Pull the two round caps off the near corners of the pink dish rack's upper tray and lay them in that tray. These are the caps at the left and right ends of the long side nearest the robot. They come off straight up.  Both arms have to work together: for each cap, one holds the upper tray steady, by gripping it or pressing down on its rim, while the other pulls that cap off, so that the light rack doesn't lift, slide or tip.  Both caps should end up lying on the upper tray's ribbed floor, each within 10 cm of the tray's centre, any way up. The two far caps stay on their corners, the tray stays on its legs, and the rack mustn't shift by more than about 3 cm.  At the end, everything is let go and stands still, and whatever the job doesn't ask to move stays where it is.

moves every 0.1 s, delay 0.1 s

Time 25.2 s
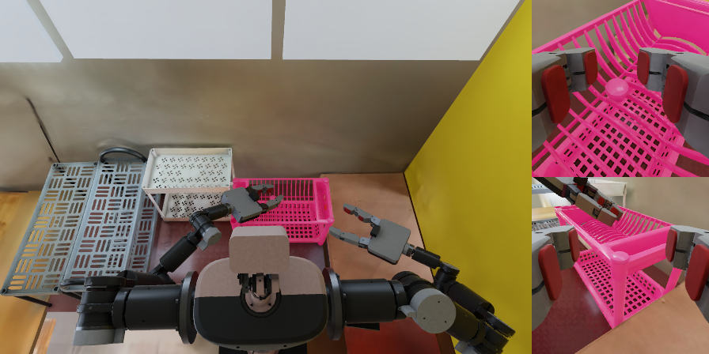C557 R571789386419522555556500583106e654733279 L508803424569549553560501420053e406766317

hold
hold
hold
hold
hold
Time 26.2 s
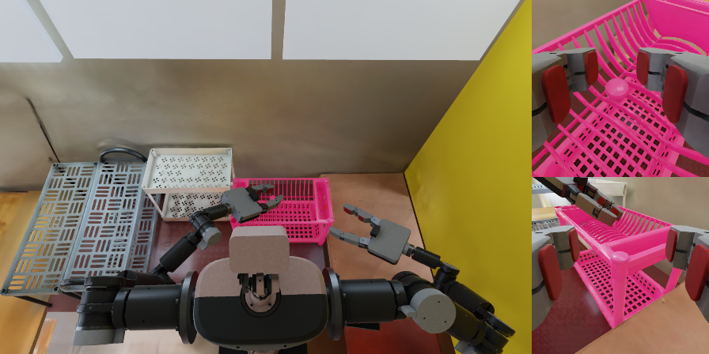C557 R571789386419522555556500583106e654733279 L508803424569549553560501420052e406766317

hold
hold
hold
hold
hold
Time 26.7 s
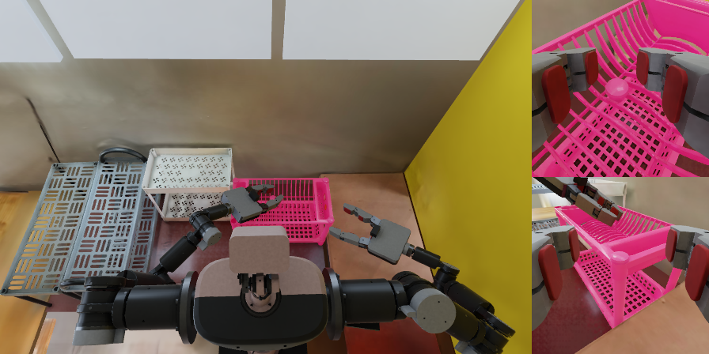C557 R571789386419522555556500583106e654733279 L508803424569549553560501420051e406766317

L500494500500501500500
L500488499500502500500
L499485500500502500500
L499488500500502500500
L500489497501502499530
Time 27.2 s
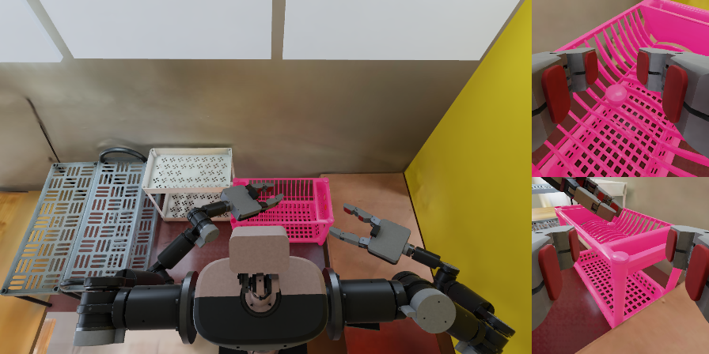C557 R571789386419522555556500583106e654733279 L508799423571549551559500419051e405765320

L500489494501502499531
L499488493500502500508
L499488493
L499488494
L499488493500502500500
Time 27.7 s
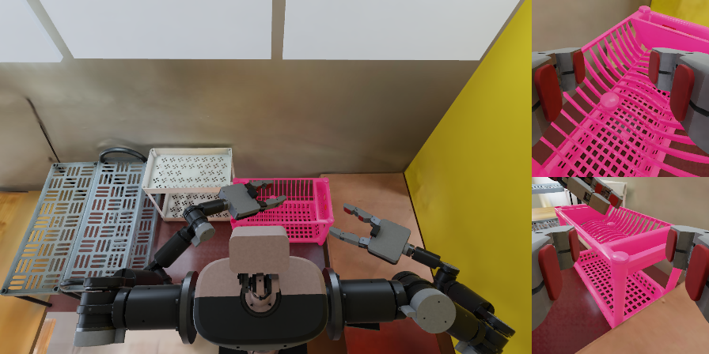C557 R571789386419522555556500583106e654733279 L508793420573548549556500417080e403765321

L500490495
L499493493501502499527
L499495489501503499527
Re497504497 L499496488500503499508
Re497504497 L499496488500503499500
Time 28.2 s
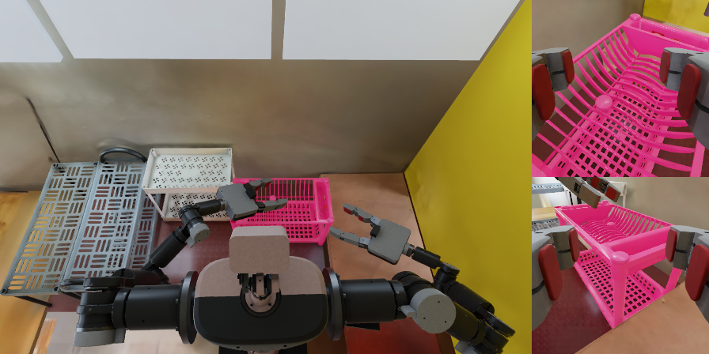C557 R571789386419522555556500583106e654733279 L507788416575547547553500415106e400765321

L498497490501503500500
L499497491501503500500
L499497492500503499500
L499497493
L499498496
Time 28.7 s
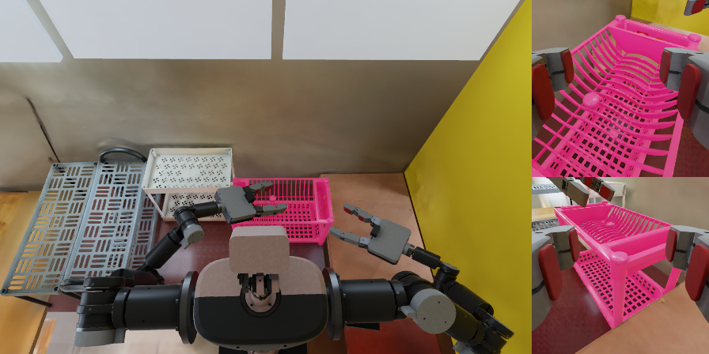C557 R571789386419522555556500583106e654734279 L508787410578546542548500412106e396765321

L500499496500502500500
L499501494500503500500
L499500495501503500500
L499500495
L499500496500502499500
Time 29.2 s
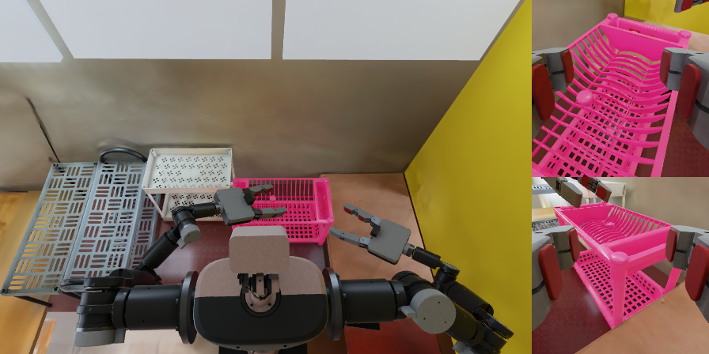C557 R571789386419522555556500583106e653735279 L508787407580546539544500410106e394765321

L500500496
L499501496500501500500
L499501497500502500500
L499501498
L499500498501501500500
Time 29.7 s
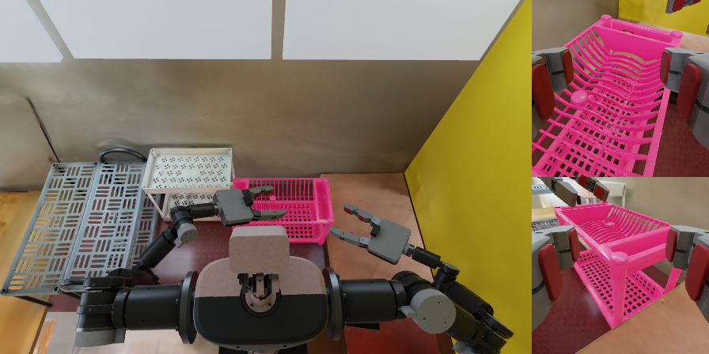C557 R571789386419522555556500583106e653735279 L508786404582545536541499409106e392765321

L500500497
L499500498500501500500
L500500498
L500501498500501499500
L500500498
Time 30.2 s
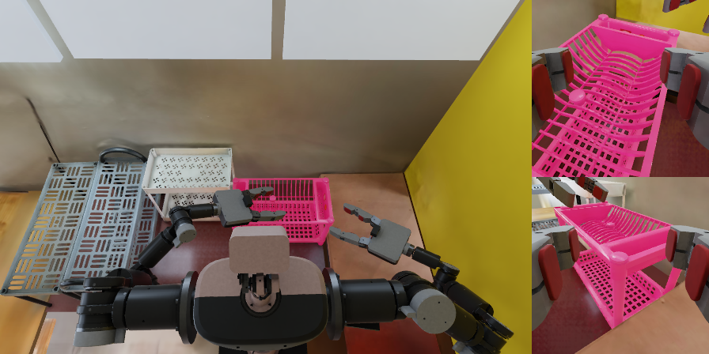C557 R571789386419522555556500583106e653735279 L507786403583544535539500408106e390765321

L499500498500501500500
L499500497e495497503
L500500497500501500500
L500500498
L500500498500502500500
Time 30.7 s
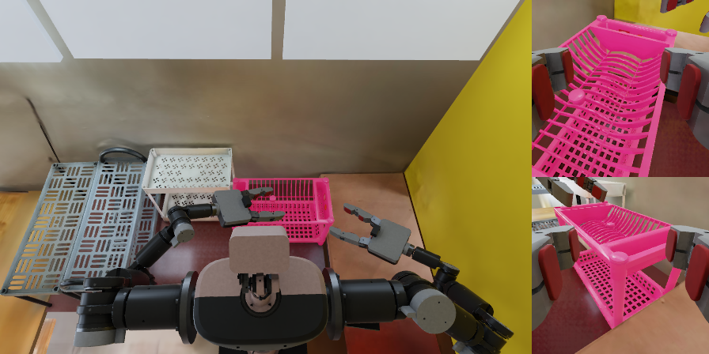C557 R571789386419522555556500583106e653735279 L507787402583544534538499407106e388764322

hold
hold
hold
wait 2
R498501501 L502505500
R496503501 L503508501
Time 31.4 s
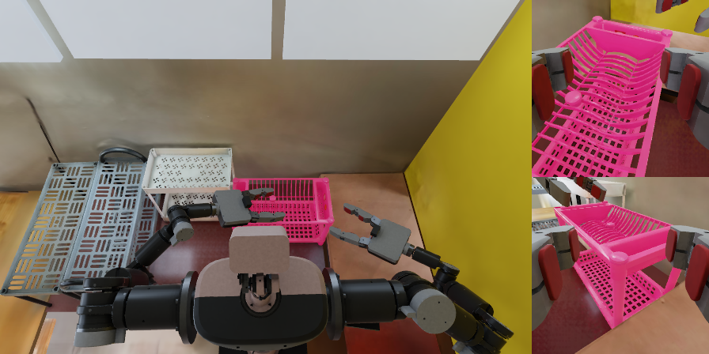C557 R571789387419522555556500583106e653735279 L507786402584543532536500407106e388764322

R497502501 L503506500500499500500
R498501501 L502506500
R498501502 L502508500
R497502502 L502508500
R497502501 L501507500
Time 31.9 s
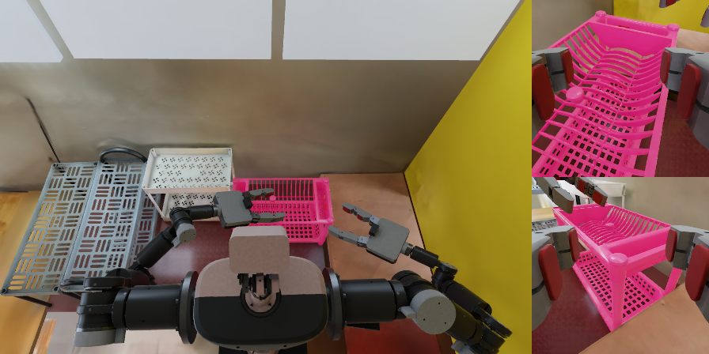C557 R570789388419521555556500583106e653735279 L508790403584544534537500407106e388765321

R498501501 L501506500
R498501501 L501505500500499500500
L501504499
R498501501 L501504499
R498502502500499500500 L501504500
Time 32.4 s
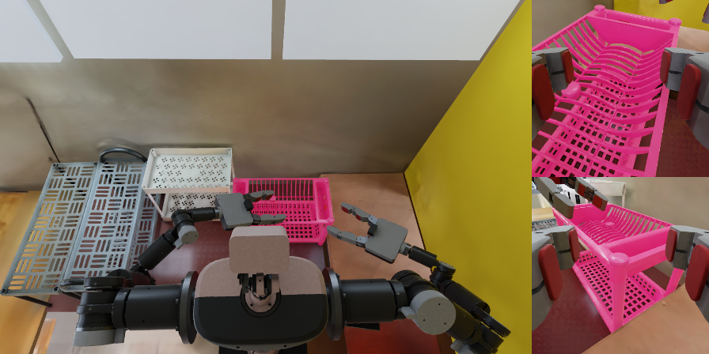C557 R569790388419521555556500583106e653736280 L508793402583544534538500407106e389765320

R498502501 L500504500
R498501501 L500503500
R498501501 L500503500
R498501501 L500503500
R499501501 L500503500
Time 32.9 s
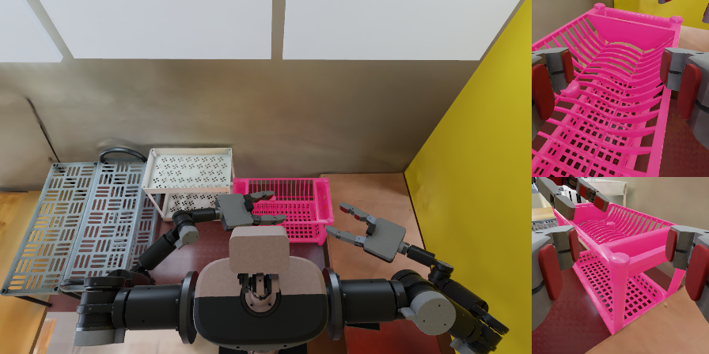C557 R568791389419521554556500583106e653737281 L509795403583543534538500407106e389766319

R499501501 L500502499
hold
R499501500 L500502500
L500503500
R499501501 L499502499
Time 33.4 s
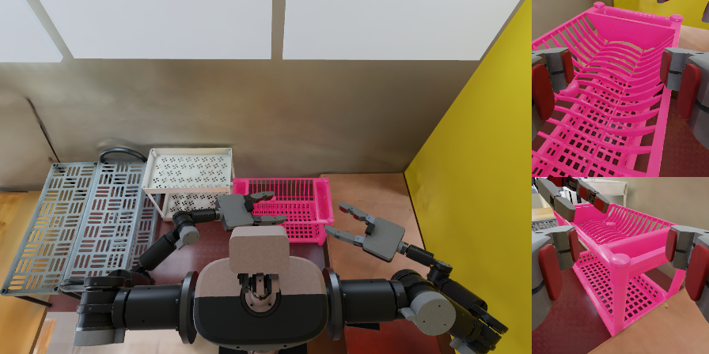C557 R567791389419521554555500583106e653737282 L509796402583543534538500407106e389766319

L499502499
L500502500
R499501500 L499503500
R499501501 L499503499
R499501501 L499502499
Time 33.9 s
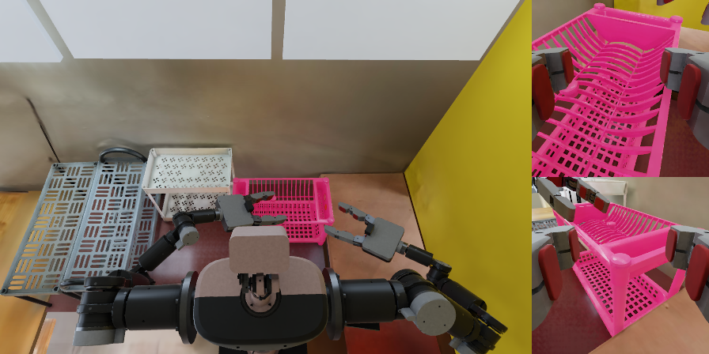C557 R567792389419521554556500583106e653738282 L509796403584542534538500407106e389766319

hold
hold
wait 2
R498503500500499500465
R495505500500499500465
R496505501
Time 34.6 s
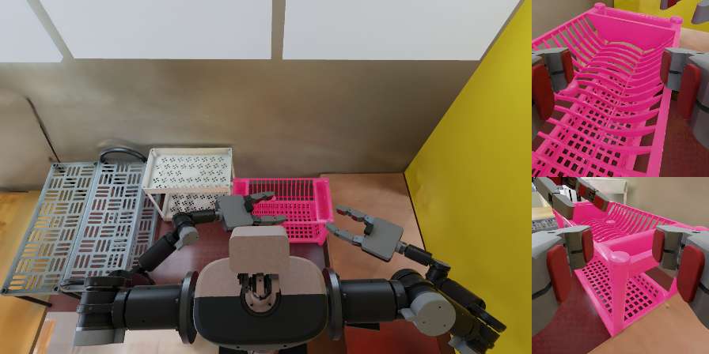C557 R566793389419522554555500583074e653738283 L509796402584542534538500408106e389766318

R497505501500500500479
R498505502500500500479
R498504502
R498503501
R499503501500500500496
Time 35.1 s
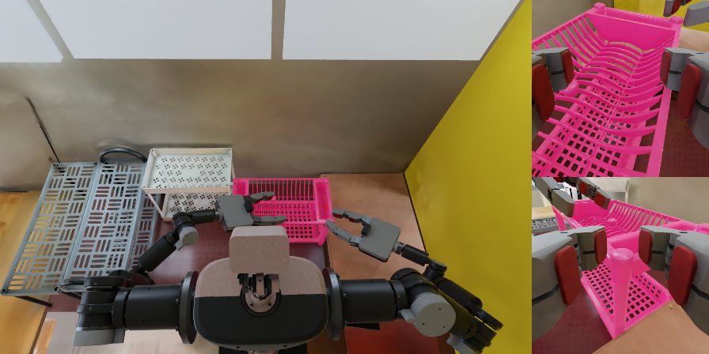C557 R564795390418521554555500584043e652740284 L509796402584542534538500408106e389766318

R499504500
R499504500500500500506
R500502501499501500486
R500500500499501500485
hold
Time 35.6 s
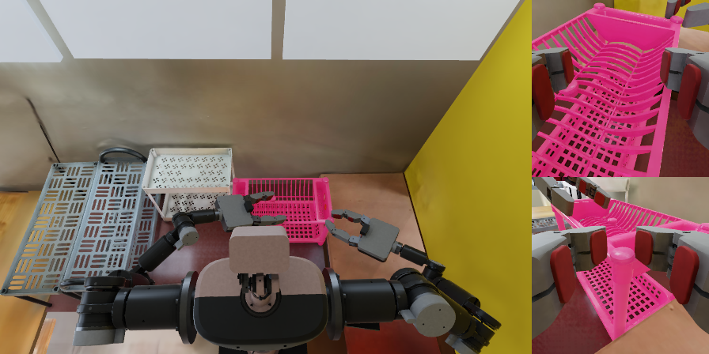C557 R563796390418521554555500584022e652741284 L509796403584542534538500408106e389766318

R501501500500500500505
hold
R500501500500500500505
hold
hold
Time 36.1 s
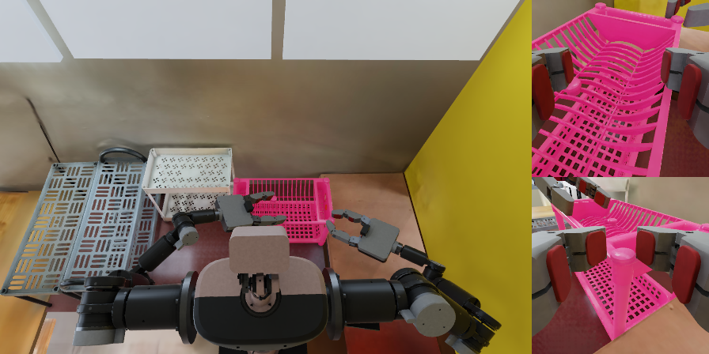C557 R564796390418521554555499584024e652741284 L509796403584542534538500408106e389766318

hold
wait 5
R500499500
R500496500
R500493500
R500492500
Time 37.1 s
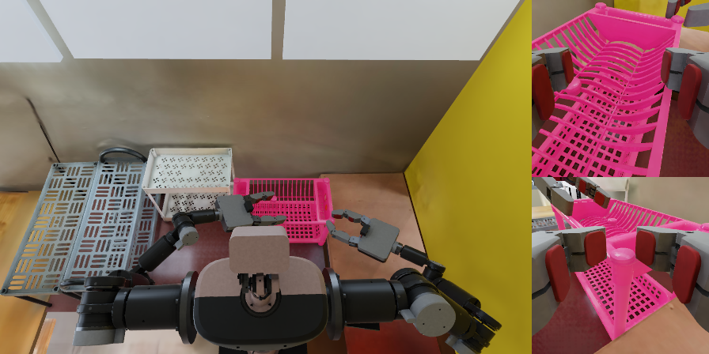C557 R564796390419521554555500583023e652741284 L509796403584542534538500408106e389766318

R500492499
R499495499
R499498500
hold
hold
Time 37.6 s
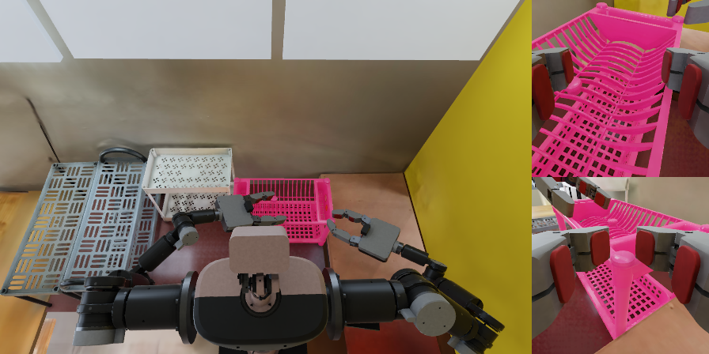C557 R564794389419522554555500583023e652739283 L509796403584542534538500408106e389766318

R500497500
R500495500
R499494500
R499494500
R500497499
hold
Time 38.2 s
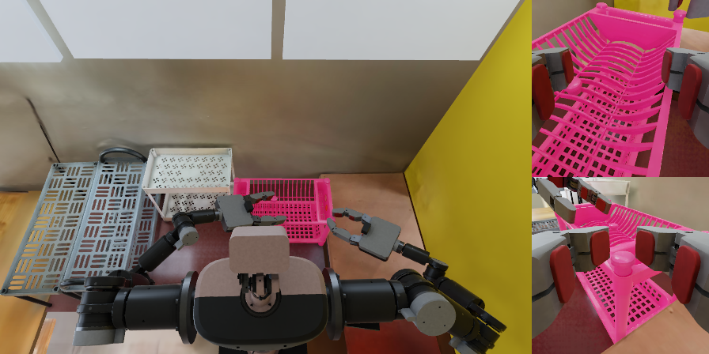C557 R564791389418522554555500584023e653738282 L509796403584542534538500408106e389766318

hold
hold
R500497500
R500494500
R500491500
R500489500
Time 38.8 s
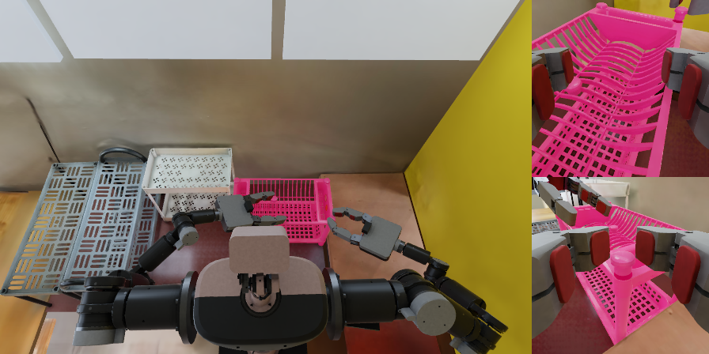C557 R564789389418522554555500584023e653737282 L509796403584542534538500408106e389766318

R494493502499499499500 L499497500
R489497504 L497494500
R488497505500499499500 L496494500
R488497506499498498500 L496493500
R487496506 L497493499
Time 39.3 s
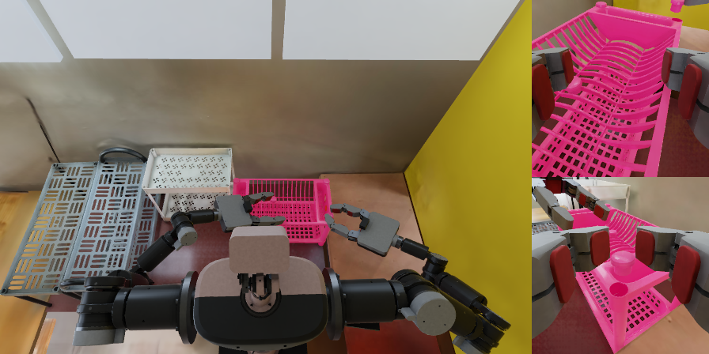C557 R561786392418523553555500584023e654735283 L508796402584543534538500407106e388766318

R487496505500499498500 L497493499
R488497505499499498500 L497493500
R488498505 L494491500
R489498506500498499500 L491490499
R489498507499498498500 L490490499
